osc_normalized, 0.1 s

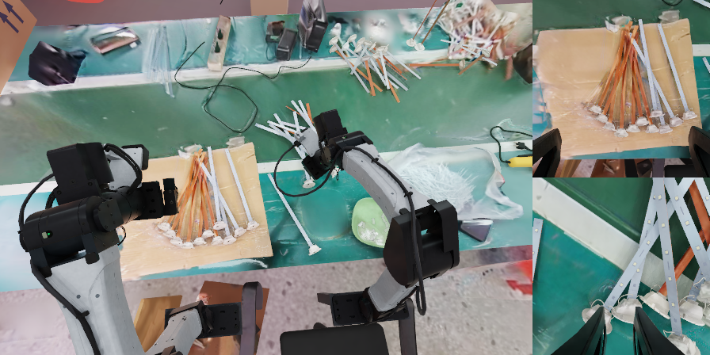R 403 -116 85, 26 18 -95, 57 -82 0, 23. L 269 272 307, 48 0 -88, 1 -100 1, 98. Camera 72 43 829, 38 -2 -93, -8 -100 -1

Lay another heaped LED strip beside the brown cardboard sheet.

[0.075, -0.034, -0.010, -0.007, 0.016, 0.018, 0.52, 0.000, 0.000, 0.000, 0.000, 0.000, 0.000, -1.00]
